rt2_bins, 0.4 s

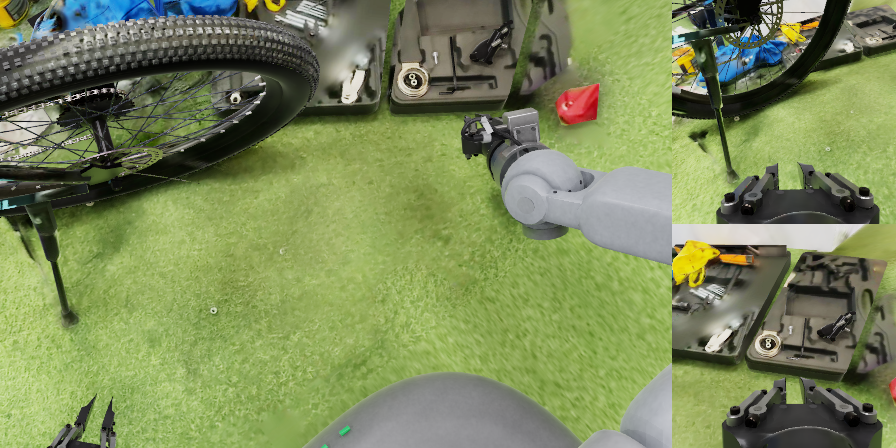R 452 -463 199, 61 -27 -74, -41 -91 0, 15. L 422 219 228, 60 -50 -62, -71 -69 -14, 20. Camera 159 18 1390, 23 -17 -96, -60 -80 0

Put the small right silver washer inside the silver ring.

1 128 128 128 128 128 128 214 128 128 128 128 128 128 197
